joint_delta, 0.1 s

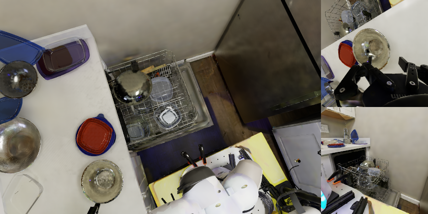R joints 42 21 52 -98 -41 93 42, 151 563 170, 42 -23 -88, -77 41 -48, 70. Camera 276 224 1160, 17 -8 -98, -41 -91 0

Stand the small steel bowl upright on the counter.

R501507499505498501501499
